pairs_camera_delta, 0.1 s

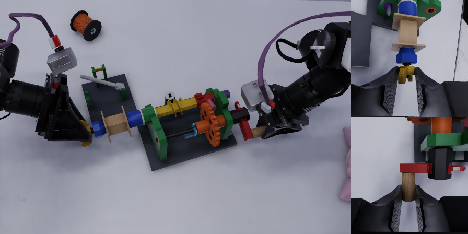R 174 26 708, -64 52 56, -32 -85 43, 18. L -171 24 677, 89 21 41, 29 42 -86, 25. Camera 706, 5 -47 -88

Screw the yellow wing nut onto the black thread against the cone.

R: position x=-5 y=-2 z=+19 rotation rx=+0.9 ry=-0.2 rz=-0.4 grip=-18 | L: position x=+0 y=+0 z=+0 rotation rx=-0.2 ry=+0.1 rz=-0.1 grip=-25
